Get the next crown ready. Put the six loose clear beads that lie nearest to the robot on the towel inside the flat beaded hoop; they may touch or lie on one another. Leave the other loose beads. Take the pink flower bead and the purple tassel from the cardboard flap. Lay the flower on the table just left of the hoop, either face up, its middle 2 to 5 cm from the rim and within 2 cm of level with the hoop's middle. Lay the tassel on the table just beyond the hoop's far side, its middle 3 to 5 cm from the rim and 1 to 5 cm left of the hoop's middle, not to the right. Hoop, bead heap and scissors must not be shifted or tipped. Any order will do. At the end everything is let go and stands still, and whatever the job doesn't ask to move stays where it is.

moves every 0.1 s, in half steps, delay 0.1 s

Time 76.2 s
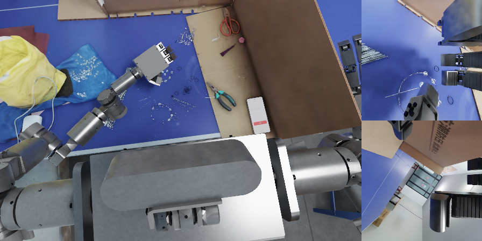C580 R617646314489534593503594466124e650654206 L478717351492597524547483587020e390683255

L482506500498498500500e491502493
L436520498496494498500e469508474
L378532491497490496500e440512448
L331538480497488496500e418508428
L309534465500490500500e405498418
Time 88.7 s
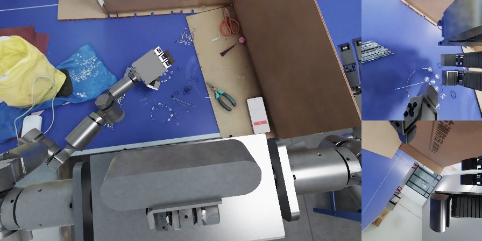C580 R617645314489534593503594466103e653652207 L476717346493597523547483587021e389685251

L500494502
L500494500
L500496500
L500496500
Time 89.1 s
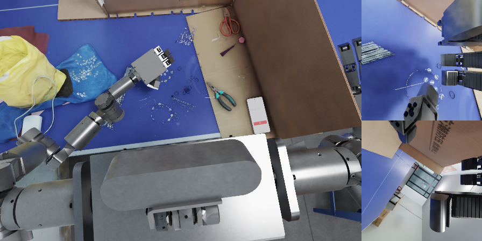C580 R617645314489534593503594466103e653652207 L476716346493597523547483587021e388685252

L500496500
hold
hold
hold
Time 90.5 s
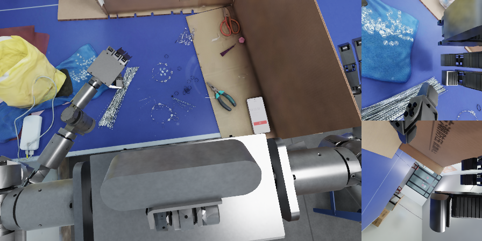C580 R617645314489534593503594466103e653652207 L430713342492599513515489598021e368684230

L396442443505486509500e426454429
L433436440505494507500e433448440
L467436438503502506500e437444454
L493442443505508509500e443444469
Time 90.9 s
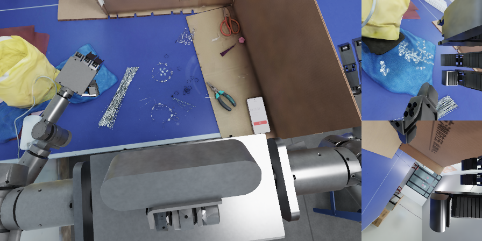C580 R617645314489534593503594466103e653652207 L410698328486598515507486599021e352673215

L510452449505510507500e456454479
L513466459505508507500e469464488
L509482477503506504500e483478494
L503494492e494492499
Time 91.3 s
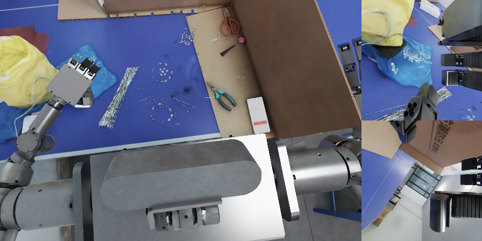C580 R617645314489534593503594466103e653652207 L412690320485597519513483598021e344666211

hold
hold
hold
hold
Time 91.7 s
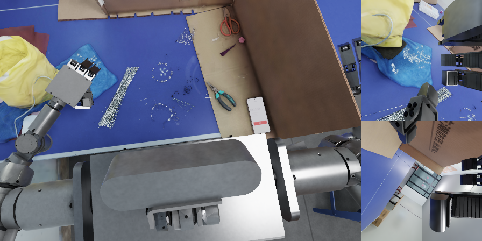C580 R617645314489534593503594466103e652652206 L412690320484597520514483598021e343665211

R506508499500502500500e497502496 Le493492507
R523526493496508500500e486504486 Le493492507
R546552483492516497500e471508470 L496498503
R564576469488524497500e459512459
R576596453484530496500e443512451
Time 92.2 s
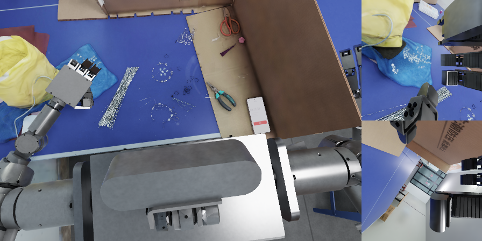C580 R624654312497538593501593462103e648653202 L412690319484597520514483597021e342664211

R581614431480534498500e430514445
R576628406476538499500e416514444
R564636385473540503500e406512446
R545638362471540507500e397510453
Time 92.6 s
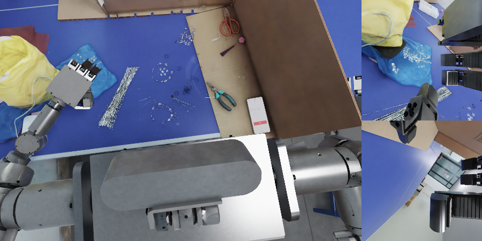C580 R641679294522552583490585449103e632656191 L412690319485597519514483598021e342663212

R517636345467538510500e390506459
R487628337466536514500e385502468
R459614336468536516500e386500478
R434598343471534521500e389498489
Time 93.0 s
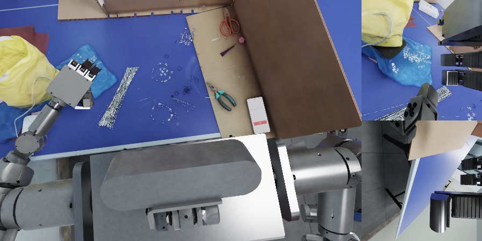C580 R642708260537572558467569435104e609657183 L412690319484597519514483598021e342663212

R414580357473530523500e398496498
R406562378477528521500e407492503
R405546400481524522500e420494509
R414530425485518520500e434492510
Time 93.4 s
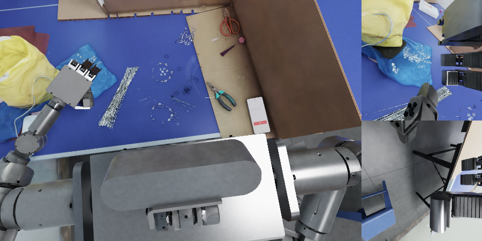C580 R624725231534587535443549434104e588656183 L412690319484597519514483598021e342663212

R433518450490514515500e455494509
R461510471495508507500e475498507
R485504490e492500503
hold
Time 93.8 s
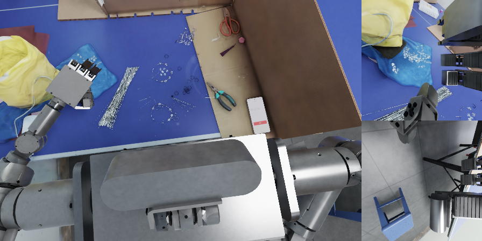C580 R612728221528592526433539436104e579655184 L412690319484597519514483598021e342663212

hold
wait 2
R486496518504494502500e498500500 Le493490507
R448484564517478508500e498502500 Le493490507
R403464605531460512500e502506502
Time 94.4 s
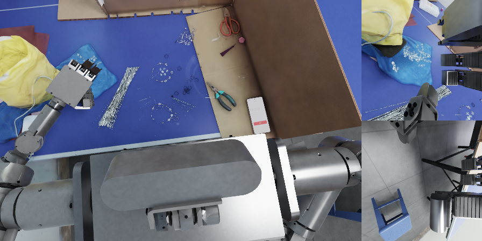C580 R609727225526592531436540435104e579655184 L413690319485597519514483598021e341662212

R373440618541450513500e502506500
R369426605543450513500e502506502
R388430577535456508500e500504502
R429452542522472503500e500502500
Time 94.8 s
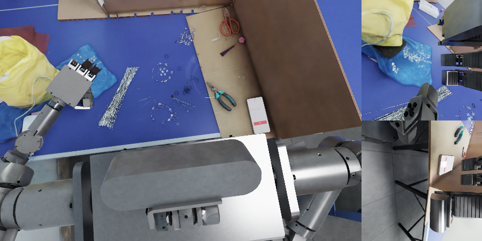C580 R583715248501580561455555429104e579656185 L413690319485597519514483598021e341662212

R472480513508490501500e500500500
R496496502
hold
hold
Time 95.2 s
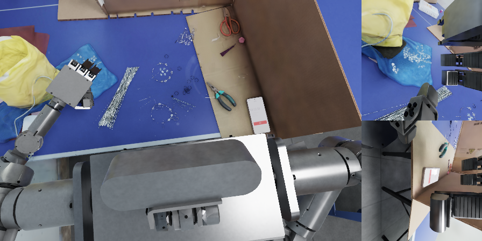C580 R577710252495575566461559429104e579657185 L412690319484597519514483598021e341662213

hold
R495500511502498500500e502504502 Le491488509
R481496540506492501500e508512503 Le491488509
R463486574512486501500e513520506
R445472602518482502500e517528510
R433452619522482503500e518536514
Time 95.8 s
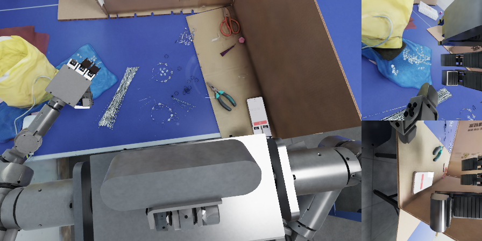C580 R571708263489571570466563431104e581659186 L412689320483597520514482597021e340661213

R431428625526482501500e520538518
R433404621526482501500e522540521
R439388609526486501500e522538521
R451380593524492501500e519536524
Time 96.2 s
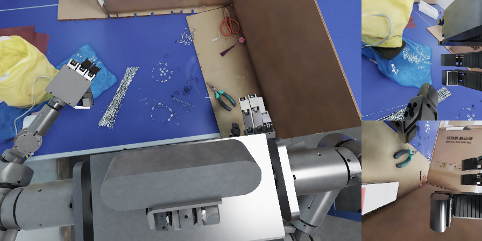C580 R556691290478556580473575440104e586667190 L412689320484597520514483597021e340661213

R465382572522494503500e515532522
R479396554516496504500e514526520
R490420535512498503500e510518515
R496454518506500503500e505510509
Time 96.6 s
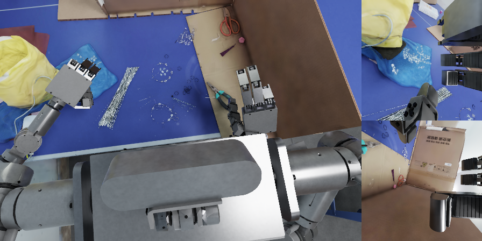C580 R549667305474543586474583450104e589674194 L412689320484597520514483597021e340661213

R499482506e502504502
hold
hold
hold
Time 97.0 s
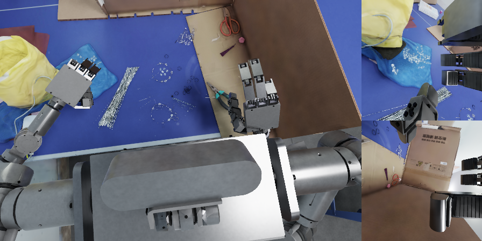C580 R549663307474542587473583452104e589675195 L412689320484597520514483597021e340660214

hold
R500502504e502504502 Le493490507
R499506510498502498500e499504506 Le495490507
R500510520497502494500e497506508
R500516530493504493500e495508511
R499520538491508493500e492510513
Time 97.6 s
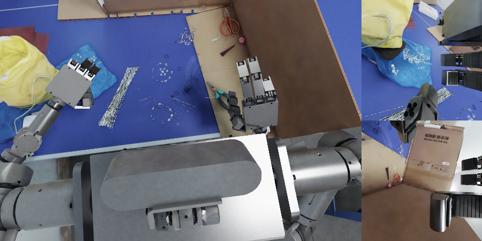C580 R548664309476544586475583450104e589676196 L412689320484597520514482597021e339660214

R501524544489508491500e490512517
R504528553487508488500e490514519
R505534557486510486500e487516523
R507536561484512486500e487516525
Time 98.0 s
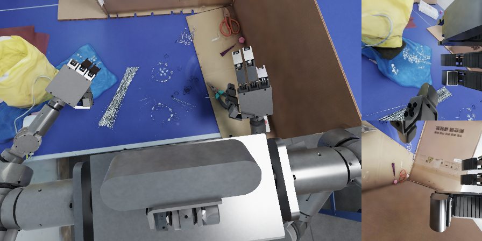C580 R549670320485554583478580444104e587679200 L412689320484597520514483597021e339659214

R508538565482512484500e485516528
R510540566480512483500e484516530
R512542566478514483500e484516532
R512544564478512483500e482516536
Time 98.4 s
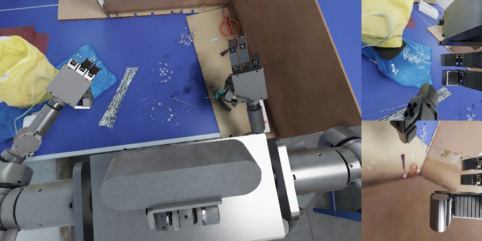C580 R551680334501566575483574435104e584682206 L412689320484597520514483597021e339659214

R515544560476510483500e481516538
R517544558476510483500e481514540
R518544554476510483500e479514542
R518542549474510483500e479512542
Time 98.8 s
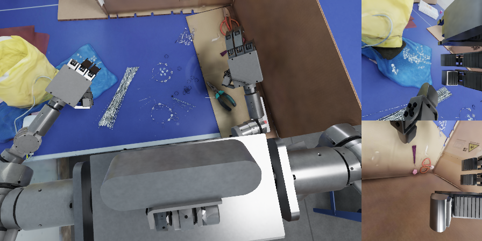C580 R554690347516578561486563423104e580686214 L412689320484597520514483597021e339659214

R517540542472508485500e479510542
R514538538474506485500e479510544
R514536532474504485500e481508544
R513534524474504485500e481506544
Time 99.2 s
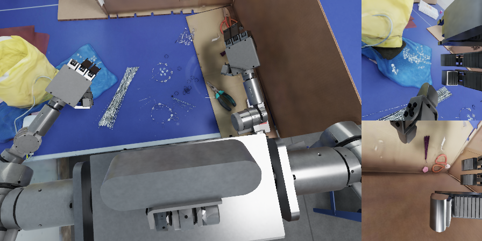C580 R558699356530585543489548413104e575688224 L412689320484597520514483597021e339659214

R508532519473502489500e477502542
R509528513473500487500e479502544
R505524507473498489500e481500540
R504520502475496489500e481498540
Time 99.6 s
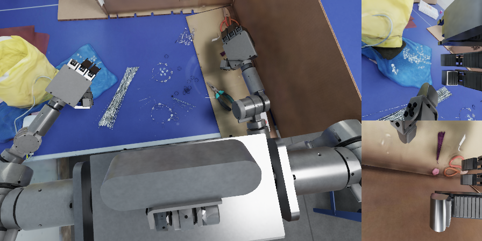C580 R560706359540588524493529405104e571688233 L412689320484597520514483597021e339659214

R500516500477496489500e484498536
R498514496479496491500e484496534
R501510492481494492500e484496532
R499508490481494492500e486496531
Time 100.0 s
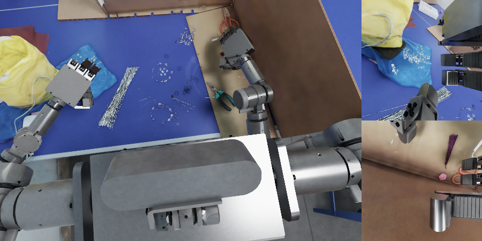C580 R561710358548588509499511401103e567688241 L412689320484597520514483597021e339659214

R497506490483494492500e488494529
R497504490485494494500e489494525
R497502490486494496500e489494521
R499500490489494495500e492496517
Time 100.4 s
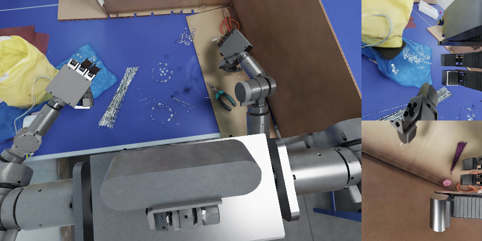C580 R560711356552586501504499400103e564687246 L412689320484597520514483597021e339659214

R499500492492496497500e494496513
R498500496494498497500e495498507
R498500498e497498506
Re500500500
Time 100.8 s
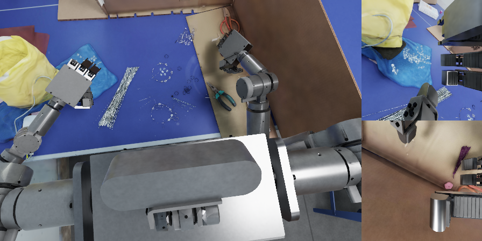C580 R560711355554584498505495400103e563686249 L412689320484597520514483597021e339659214

hold
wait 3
R503510506e508504503
R510528519e515506508
R511530524500502500500e515506510
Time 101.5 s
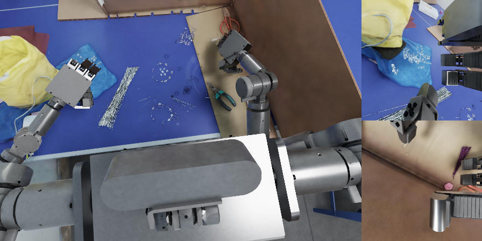C580 R561714356554584498505494400104e564687250 L412689320484597520514483597021e339659214

R505514513e507502505
hold
hold
hold
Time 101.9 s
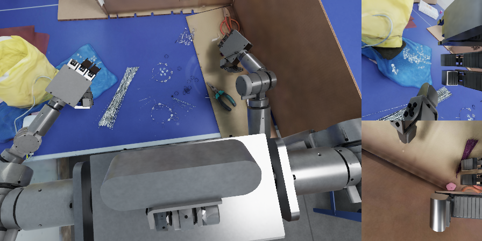C580 R563716358554584497504494400104e566687251 L412689320484597520514483597021e339659214

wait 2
R498502502
R498502504e530514506 Le495492507
R500502502e539518507 Le495492507
R504504502
hold
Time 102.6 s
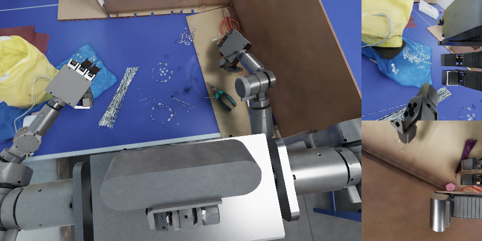C580 R562717358554584497504494400104e571689252 L412689320484597520514483597021e338658215

R500502502
R500504502e524510503
Re528512503
R500500500500500500500
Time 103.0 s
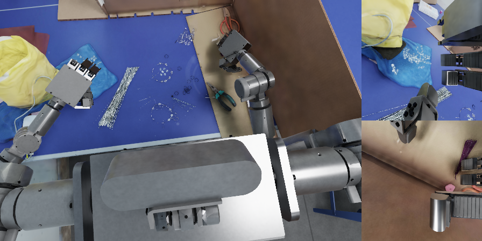C580 R562717359553585497504494400104e573690252 L412689320484597520514483597021e338658215

R500500500
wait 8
R500500498
R502500496
hold
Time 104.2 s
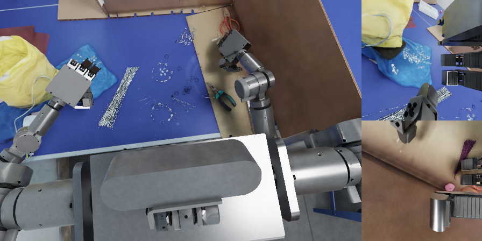C580 R562717359553585497504494400104e574691252 L412689320484597520514483597021e338658215

R502502500
R500504500e516506500
Re516506500
R502504500
